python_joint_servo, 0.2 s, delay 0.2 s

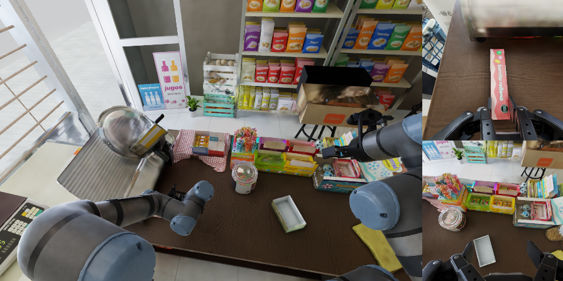R joints -71 -52 -112 -77 83 16, 371 -393 425, 49 3 -87, 0 -100 -3, 88. L joints -111 -98 -136 -44 119 -106, 333 206 26, 7 49 -87, 99 -13 1, 31. Camera -68 0 957, 69 4 -72, 3 -100 -2
right.servo_j([-1.248, -0.913, -1.956, -1.338, 1.440, 0.283])
right.gripper.move(0.088)
left.servo_j([-1.940, -1.714, -2.371, -0.762, 2.076, -1.856])
left.gripper.move(0.031)

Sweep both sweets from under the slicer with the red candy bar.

left.servo_j([-1.931, -1.716, -2.378, -0.751, 2.078, -1.848])
left.gripper.move(0.000)
